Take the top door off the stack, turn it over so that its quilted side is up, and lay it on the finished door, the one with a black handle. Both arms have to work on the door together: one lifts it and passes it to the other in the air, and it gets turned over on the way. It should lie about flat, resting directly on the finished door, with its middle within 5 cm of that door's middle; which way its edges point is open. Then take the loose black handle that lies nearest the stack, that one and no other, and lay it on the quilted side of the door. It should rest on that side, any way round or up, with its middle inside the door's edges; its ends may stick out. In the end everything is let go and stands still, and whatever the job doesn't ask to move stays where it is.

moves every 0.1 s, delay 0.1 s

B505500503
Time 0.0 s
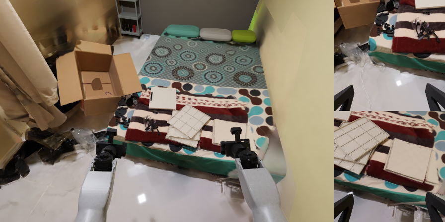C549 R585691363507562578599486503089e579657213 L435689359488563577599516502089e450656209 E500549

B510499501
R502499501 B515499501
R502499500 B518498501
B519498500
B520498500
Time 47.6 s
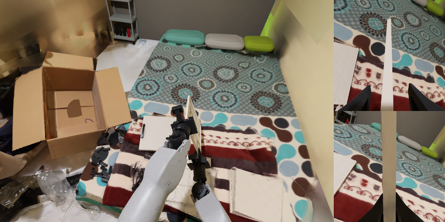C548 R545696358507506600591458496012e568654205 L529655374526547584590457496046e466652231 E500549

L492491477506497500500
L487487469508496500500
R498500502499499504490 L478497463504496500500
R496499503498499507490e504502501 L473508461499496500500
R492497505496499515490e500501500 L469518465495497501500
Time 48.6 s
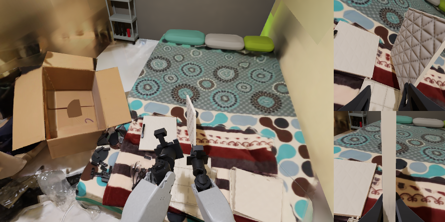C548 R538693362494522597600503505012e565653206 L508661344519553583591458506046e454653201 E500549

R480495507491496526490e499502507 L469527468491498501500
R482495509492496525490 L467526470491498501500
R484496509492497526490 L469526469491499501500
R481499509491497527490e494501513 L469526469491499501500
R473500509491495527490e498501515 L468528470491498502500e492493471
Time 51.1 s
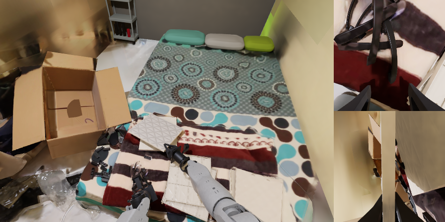C548 R501721378433513573493597477012e554642258 L480727312504591542590478539046e454651186 E500549

R499503497
R499503497
R499503497
R499502498
R500502499
R500502499
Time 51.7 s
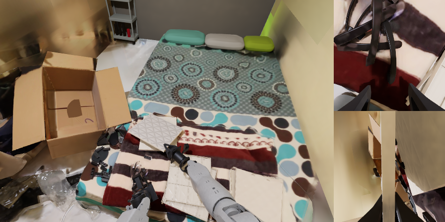C548 R501721377433512573493597477012e554642258 L481727312504590543589477539046e455651186 E500549

hold
hold
R500502499
R500502499
R500502500
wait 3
R500503499500499499521
R500503499500499498521
R500505500498499494540
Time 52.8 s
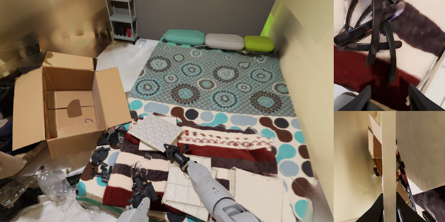C548 R501722377433513573494597477030e554642257 L481727312504590543589477539046e455651186 E500549

R501506501498499491526
R501506501498499489536
R501509500497499488525
R501510498497498488524
R501510498497498488513e510505495
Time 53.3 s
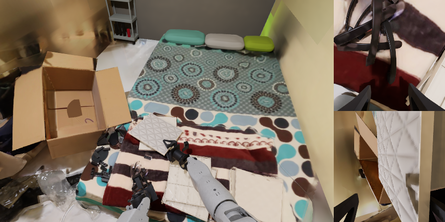C548 R501724378434529570512595472083e555644255 L481727312504590543589477539046e455651186 E500549

R502508500498498489507e511504497
R505507502498499490500
R509505499498500492500
R508502495499500495500
R515501483
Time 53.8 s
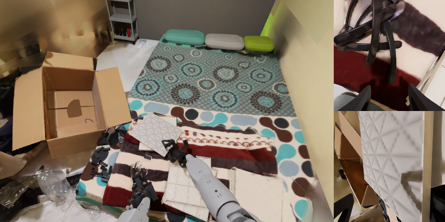C548 R501726378438540567526591469089e559646251 L481727312504590543589477539046e455651186 E500549

R523503474
R534496465e532518452
R541489462e537517445
R546477463
R530486474
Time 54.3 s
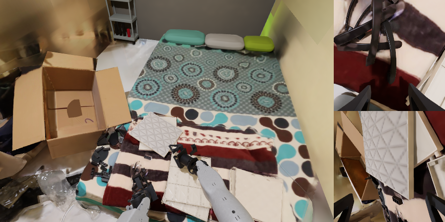C548 R514720366438541567528591469089e570652234 L481727312504590543589477539046e455651186 E500549

R529482473
R536476467
R541460466
R539478470
R528490474e512499470
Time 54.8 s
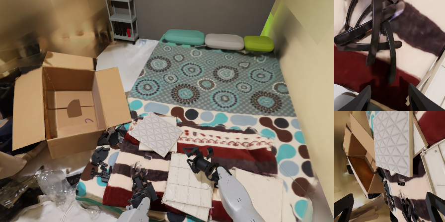C548 R532706353438540568527591470089e582653214 L481727312504590543589477539047e455651186 E500549

R511497486e501501484
R498498494
R496500501
R498500501
hold
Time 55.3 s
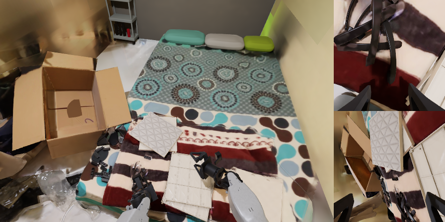C548 R538705347439542567528591468089e585653206 L481727312504590543589477539047e455651186 E500549

hold
hold
L502506503499500502494
L504511505498501504494
L509520511498503506489
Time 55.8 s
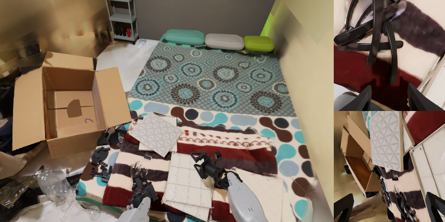C548 R538705347439543567528591468089e585653207 L481728312503591541590480539043e455651188 E500549

L511527514497503508492
L505526514498501505494
L502521514
L499514510e509503510
L497512505e510502506
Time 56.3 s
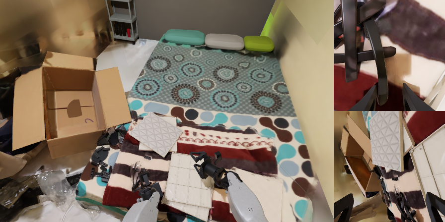C548 R538705347439543567528591468089e585653207 L485738318497592539592487537032e459653197 E500549

L500508501499500500467
L503504499500501500467
L501502499500501500482
L500502500500501500486
L499502500500500500486
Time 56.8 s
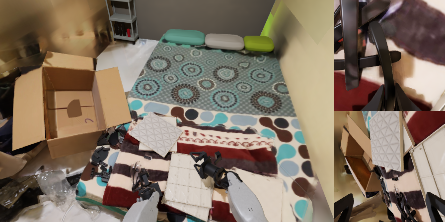C548 R538705347439543567528591468089e585653207 L484741319497592539592488537014e461653198 E500549

L499502500500500500486
hold
L499502499
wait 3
L502500500500502500490
L504499499500504500490
L509494497500506500490
L511490497501507500490
L511473502504495497490
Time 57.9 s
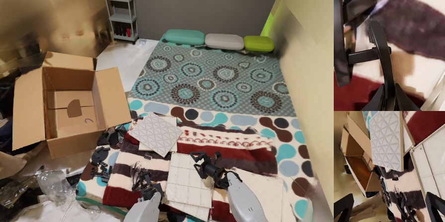C548 R538705347439542567528591468089e585653207 L488738319500592540594487530014e463653197 E500549

L511459504506483494490
L515458518507477491490
L524462532508478489490e554499505
Re501501500 L517478525505487493490e530501510
L508487540504489495490
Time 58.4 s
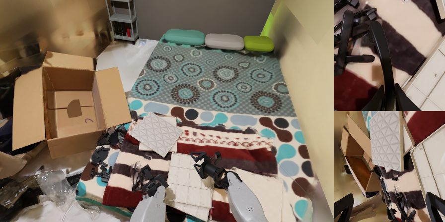C548 R538705347439542567528591468089e585653207 L492722326496588548581475553014e474652196 E500549

L502494556504488496490
L499494572504486496490
L509487577506487494490
L513488577506487494490e513494569
L510491576505487494490e508490571
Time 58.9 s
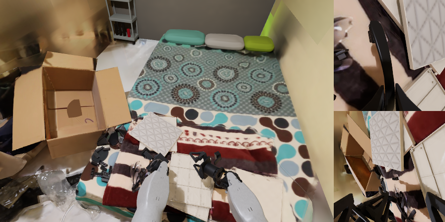C548 R537705347439542567528591468089e585653207 L493718356491584553565464567014e483651221 E500549

L503495579505486495490e506485577
L501497584505485495490e507478584
L501505576504487496490e505475581
L504510569504490496490e504471579
L504519556503493497490e502471571
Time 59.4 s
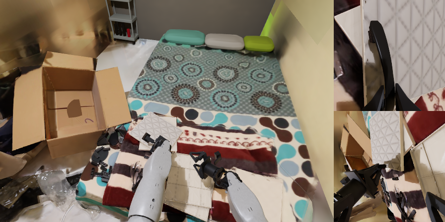C548 R537705347439542567528591468089e585653207 L492720381487582556552457574014e484645247 E500549

L502527544501495499490e500469566
L499524530e498474552
L498519520e498479539
L496509511
L495500507
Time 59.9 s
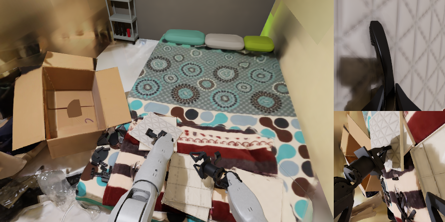C548 R537705347439542567528591468089e585653207 L494728394486582556548456576014e484636266 E500549

L497501501
L499502499
L499503499
L499503499
L499502499
hold
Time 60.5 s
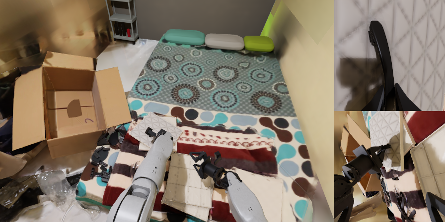C548 R537705347439542567528591468089e585653207 L494728394486581556548456576014e484634268 E500549

L499502500
L499502500
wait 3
L501500502500500500516
L502499503501500500516
L504499504500500500526
L505498505500501500515
L505490501500501499508e492507495
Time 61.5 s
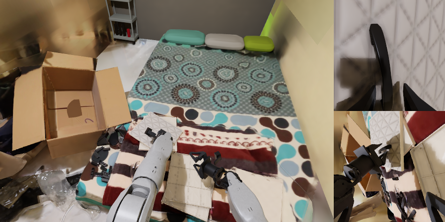C548 R537705347439542567528591468089e585653207 L493729394485581556548456576037e483635267 E500549

L505484495e487515483
L503473486
L498471475
L500465458500500501507
L504459447500501501507
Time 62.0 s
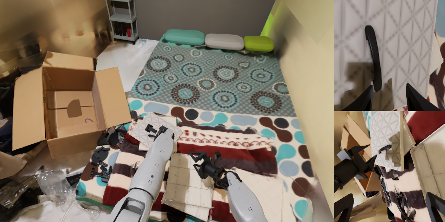C548 R537705347439542567528591468089e585653207 L495713388485581556547456576044e479642255 E500549

L505466451500501500506e485524446
L503473458e487518456
L498489478
L498502492
L498501500
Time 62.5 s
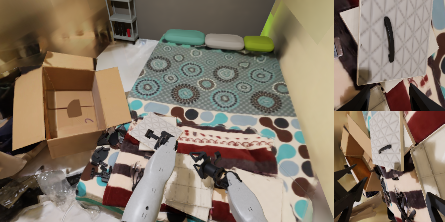C548 R537705347439542567528591468089e585653207 L497702372486581556548456576049e475650238 E500549

L499501501
hold
hold
hold
hold
hold
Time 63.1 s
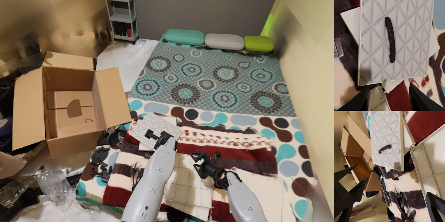C548 R537705347439542567528591468089e585653207 L497702373486581556548456576049e475650238 E500549

hold
hold
hold
hold
hold
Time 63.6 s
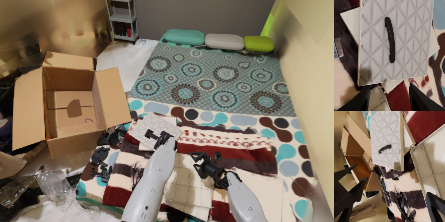C548 R537705347439542567528591468089e585653207 L497702373486581556548456576049e475650238 E500549

hold
hold
hold
hold
hold
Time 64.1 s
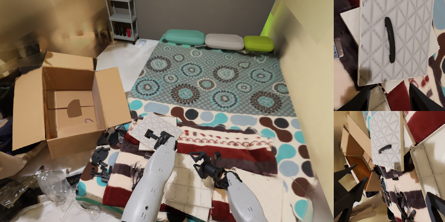C548 R537705347439542567528591468089e585653207 L497702373486581556548456576049e475650238 E500549

done
